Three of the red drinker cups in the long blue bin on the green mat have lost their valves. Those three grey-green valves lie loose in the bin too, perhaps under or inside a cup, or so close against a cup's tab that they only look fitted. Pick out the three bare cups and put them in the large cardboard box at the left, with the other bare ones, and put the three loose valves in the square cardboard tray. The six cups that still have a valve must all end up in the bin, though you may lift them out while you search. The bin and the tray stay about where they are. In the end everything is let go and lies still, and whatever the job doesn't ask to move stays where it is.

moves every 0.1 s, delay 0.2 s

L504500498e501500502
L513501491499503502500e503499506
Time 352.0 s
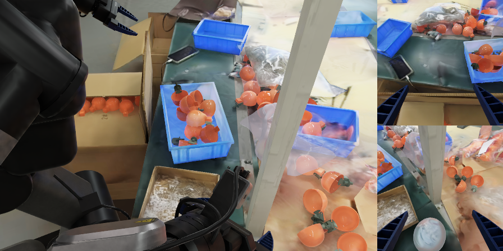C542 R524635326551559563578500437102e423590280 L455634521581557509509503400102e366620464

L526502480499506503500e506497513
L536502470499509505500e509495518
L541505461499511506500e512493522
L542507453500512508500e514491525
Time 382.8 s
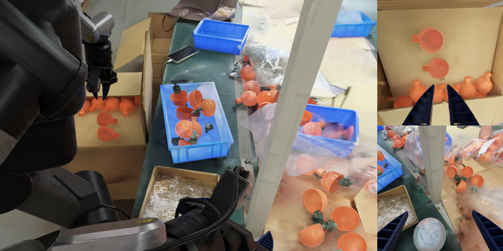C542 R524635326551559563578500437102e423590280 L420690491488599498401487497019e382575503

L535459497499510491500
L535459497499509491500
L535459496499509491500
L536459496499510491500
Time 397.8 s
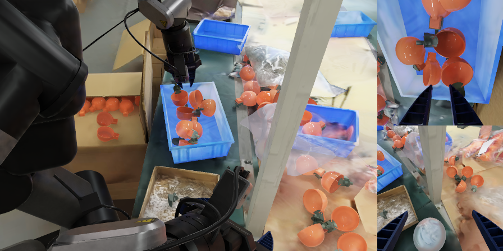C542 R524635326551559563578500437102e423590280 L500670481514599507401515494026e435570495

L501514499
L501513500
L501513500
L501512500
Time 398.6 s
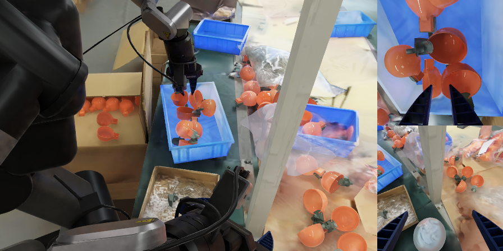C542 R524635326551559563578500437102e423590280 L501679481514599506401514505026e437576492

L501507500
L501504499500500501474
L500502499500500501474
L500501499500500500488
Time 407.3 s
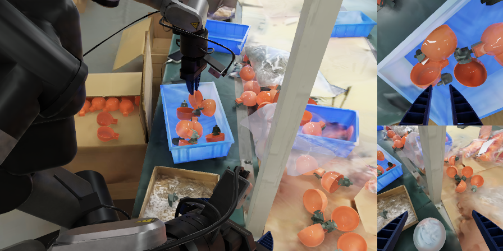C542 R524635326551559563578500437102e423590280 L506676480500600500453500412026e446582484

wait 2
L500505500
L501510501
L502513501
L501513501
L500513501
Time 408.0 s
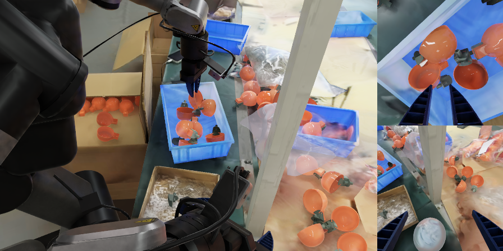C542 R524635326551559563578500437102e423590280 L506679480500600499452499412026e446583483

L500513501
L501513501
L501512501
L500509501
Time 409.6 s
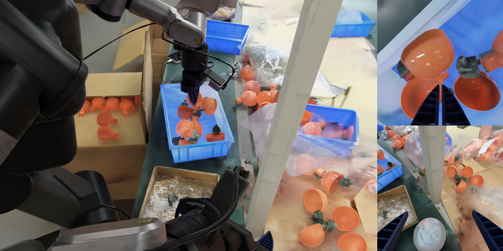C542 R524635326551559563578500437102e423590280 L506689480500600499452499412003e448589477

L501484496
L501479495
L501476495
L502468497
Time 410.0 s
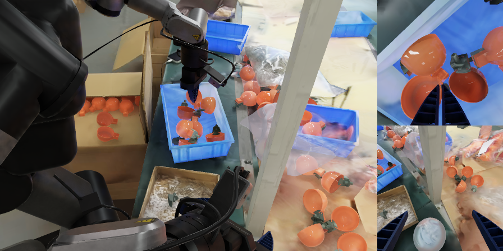C542 R524635326551559563578500437102e423590280 L505683478499600499453499412003e447585481

L502462498
L495457500
L485456502
L474461505e475464526
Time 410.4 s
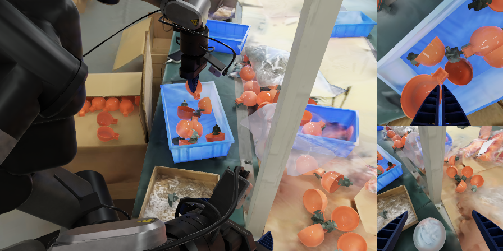C542 R524635326551559563578500437102e423590280 L504669477499600499453499412003e443576487

L467466505e470464525
L479481505
L495494502
hold
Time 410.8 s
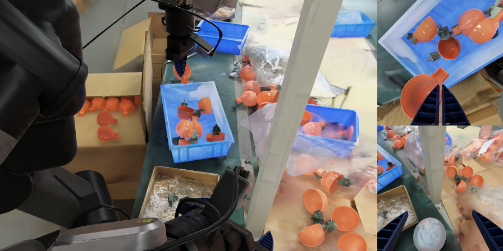C542 R524635326551559563578500437102e423590280 L494656478500600499453499412003e436566494

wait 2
L496499501e496498502
L483498502498500501498e488496507
L466498504497500504498e477494512
L448498505496500506498e466491516
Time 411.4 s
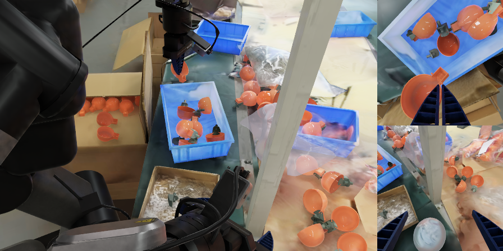C542 R524635326551559563578500437102e423590280 L491655479499600498452498412003e431564497

L434496502494501508498e457488517
L424493498494501509498e450485515
L417490492493500509498e446482511
L415488487493499510498e444481506
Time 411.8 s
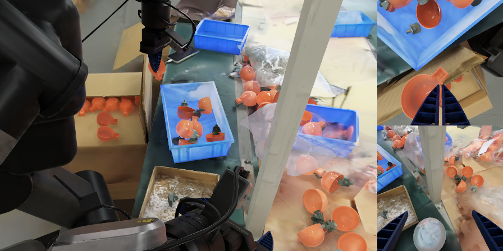C542 R524635326551559563578500437102e423590280 L469653479490599492452488413003e418560502

L419486482493499509498e447481501
L426485478493500508498e452482497
L438486478494500507498e461484494
L454488481496500506498e472487494
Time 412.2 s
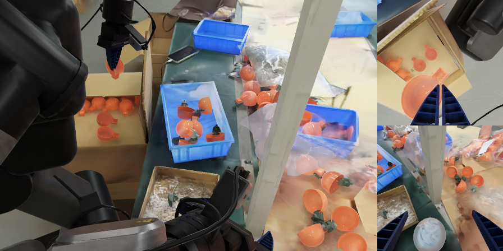C542 R524635326551559563578500437102e423590280 L435648473477596482455473415003e397553504

L472493488497500504498e484493496
L489497496e493497498
L498499499
hold
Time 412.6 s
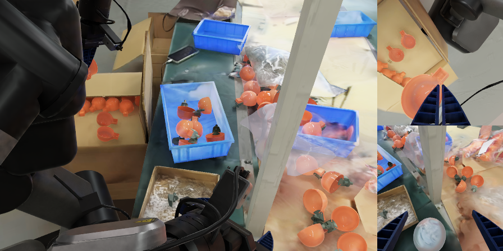C542 R524635326551559563578500437102e423590280 L419644467471593476457465416003e386548502

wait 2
L501505502e502502501
L506519506500500499498e507509503
L511540511499500497498e514519506
L509559514498501497498e518529507
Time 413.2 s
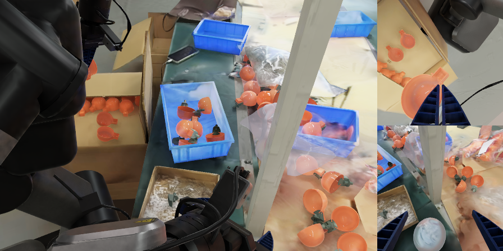C542 R524635326551559563578500437102e423590280 L419646468471593476457465416003e387550503

L499574516499502498498e518539506
L487586514499504499498e515548504
L472591508499507499498e510554499
L460589500499509500498e503555494
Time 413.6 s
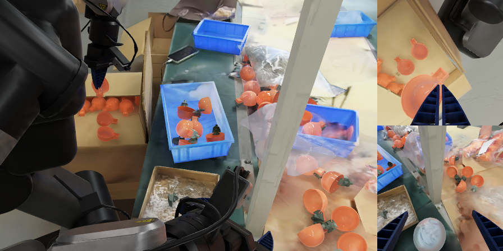C542 R524635326551559563578500437102e423590280 L423672474476594476453467418003e393562505

L452580493498510500498e497553490
L452566488498509500498e493545488
L457548487498507501498e492534488
L472528489498505500498e494521492
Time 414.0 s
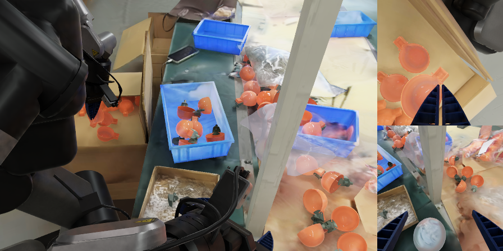C542 R524635326551559563578500437102e423590280 L406709474475594479440468427003e394584502

L488511495e497508497
L497503499
hold
hold
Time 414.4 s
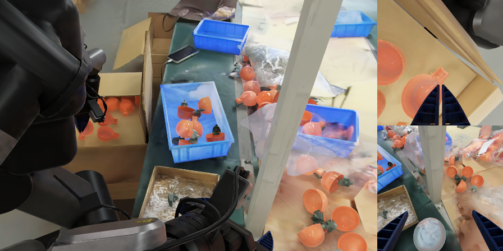C542 R524635326551559563578500437102e423590280 L399716472473594478437466430003e393591500

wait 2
L500505499
L500508500
L500508499
L500507499
L500507499
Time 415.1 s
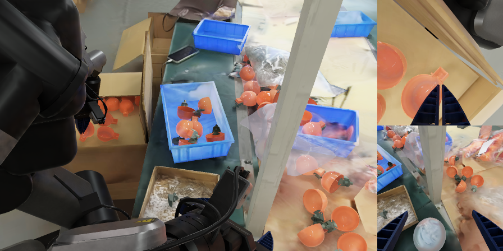C542 R524635326551559563578500437102e423590280 L399718472474594479437466430003e393592499

L499507500
L499504499500500501524
L500501499500500501524
L500500500500500500516
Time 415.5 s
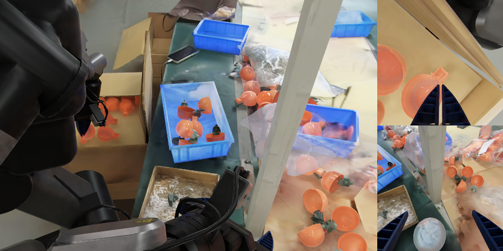C542 R524635326551559563578500437102e423590280 L399721471474594478437466430007e394595498

hold
hold
hold
hold
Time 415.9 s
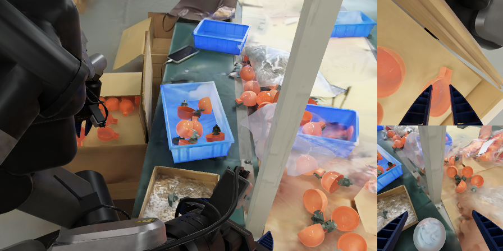C542 R524635326551559563578500437102e423590280 L399721471473594478437466431026e394595498

L502493502
L504487503
L507480505
L509475505
L512465503500507497517
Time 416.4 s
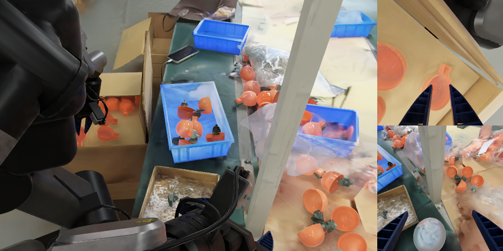C542 R524635326551559563578500437102e423590280 L399718472473594478436466431026e393592500

L515458501501515495517
L522453501501517494509
L527451502501517493500
L535455508501518492500
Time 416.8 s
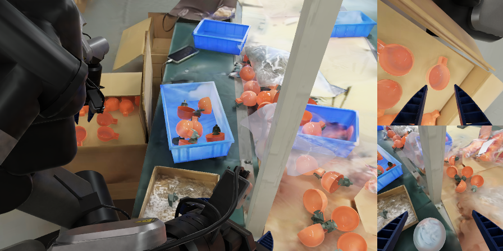C542 R524635326551559563578500437102e423590280 L404703472474595482426469440042e392581503

L539460512501518493500
L542461514502517493500
L542461514502517493500
L542461514501517493500
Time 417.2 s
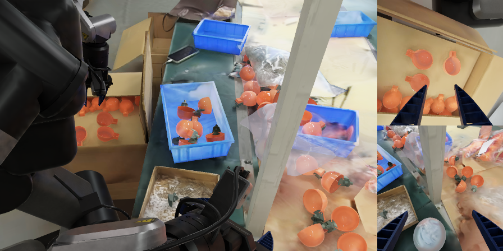C542 R524635326551559563578500437102e423590280 L417685476480597489410477462043e392569505

L543461514501517493500
L543461515502517493500
L542461514502517493500
L542461514502517493500
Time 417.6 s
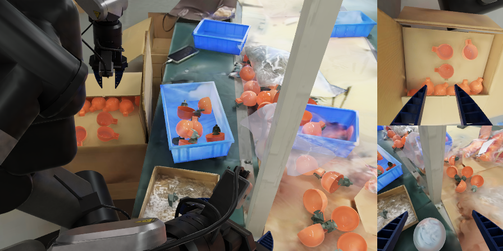C542 R524635326551559563578500437102e423590280 L434669481487599495402487486043e394561505

L542461515501517493500
L526476509501509495500
L509492504
hold
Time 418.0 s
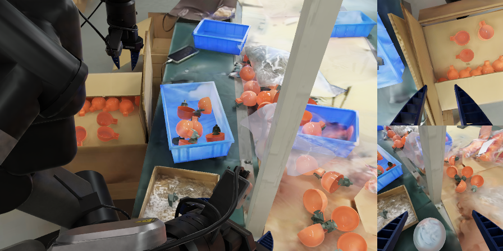C542 R524635326551559563578500437102e423590280 L449654486495600498401496511043e396556505

hold
hold
L503501501e503502500
L513504502e511506501
L526509503499501499500e522511501
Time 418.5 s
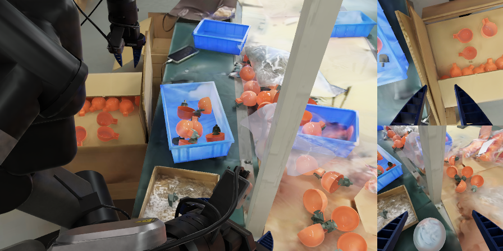C542 R524635326551559563578500437102e423590280 L451653486497600499401497511043e397556505

L538513503498502499500e531515500
L546515502499502499500e539519497
L551516500499503499500e544520494
L552517498500503499500e546519489
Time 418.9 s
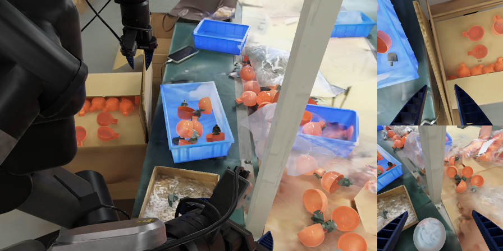C542 R524635326551559563578500437102e423590280 L465658488498600498401498513043e409562504

L552517495500503499500e546518485
L550515492500503499500e544516482
L544512490501502499500e539513481
L537509490502503499500e533510481
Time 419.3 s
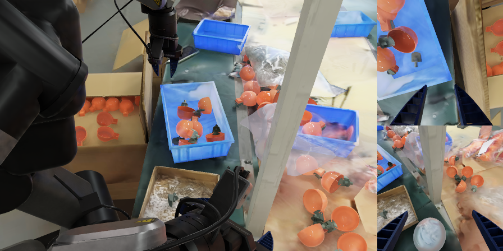C542 R524635326551559563578500437102e423590280 L483665487498600498401499517043e424568500

L528506491501503499500e524507484
L517503494e514504490
L507501497e506502496
L502500499
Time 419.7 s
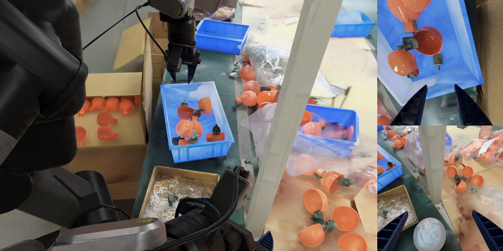C542 R524635326551559563578500437102e423590280 L497668484500600500402500520043e436573493

hold
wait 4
L501506499
L501511499
L499514500
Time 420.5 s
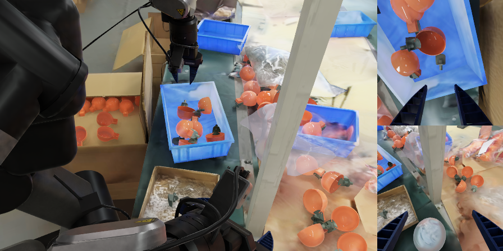C542 R524635326551559563578500437102e423590280 L498669484500600499402500520043e438573493

L498515501501499500500
L499515501
L499515500
L499515500500499500500
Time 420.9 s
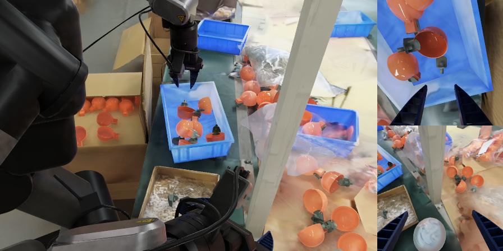C542 R524635326551559563578500437102e423590280 L498674484500600500402500519043e439576491

L498515500
L499514501
L499514501
L499515500
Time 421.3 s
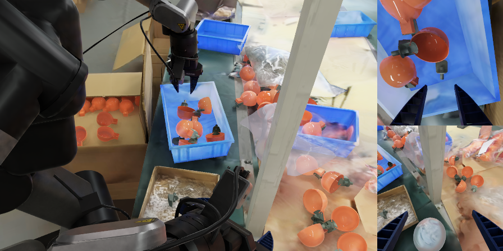C542 R524635326551559563578500437102e423590280 L498679483500600500402500518043e439579490

L498515500
L499515500
L499515501
L499515501
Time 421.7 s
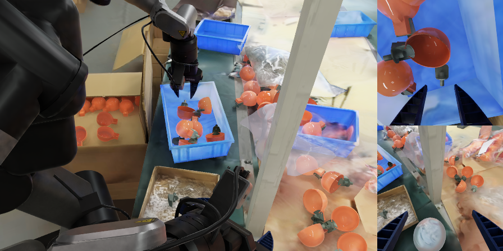C542 R524635326551559563578500437102e423590280 L498685483500600500402500518043e440583488

L498514501
L498514500
L499515500
L499512500
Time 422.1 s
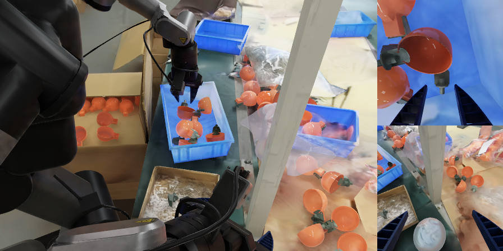C542 R524635326551559563578500437102e423590280 L498690484500600500402500518043e441586486

L498509500
L499508501
L499508501
L499505500500499500460
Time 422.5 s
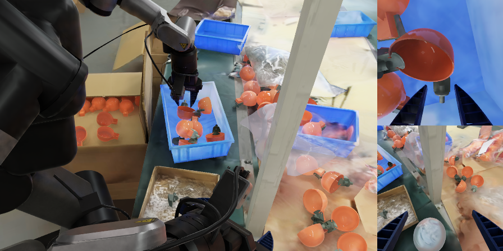C542 R524635326551559563578500437102e423590280 L498694484500600500402500518043e442589484

L499502499500499500460
L499501500500500500473
L499501500500500500476
L499501500500500500476
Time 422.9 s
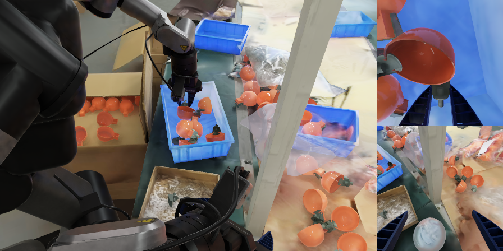C542 R524635326551559563578500437102e423590280 L498696484500600500402500518025e442590483

L499501500500500500476
L499496501
L499491501
L500486502
L500483502
L500478502
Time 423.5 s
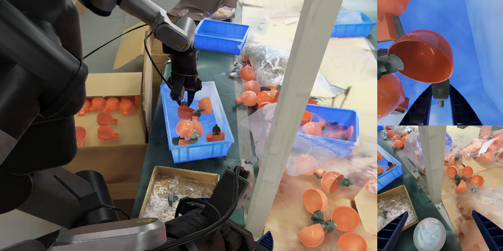C542 R524635326551559563578500437102e423590280 L498694483500600499402500518025e442588485

L501473502
L502466500497498498490
L502460499494497495490
L502459487494496494490
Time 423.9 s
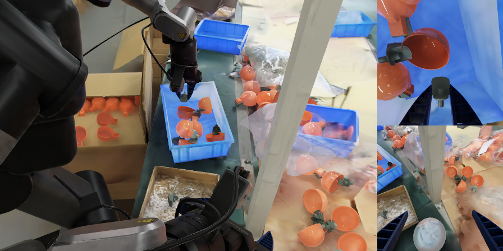C542 R524635326551559563578500437102e423590280 L498684483501600499402501518025e439582489

L501460473493496494490
L502464461492498493490
L503469459493497493490
L503471456493497494490
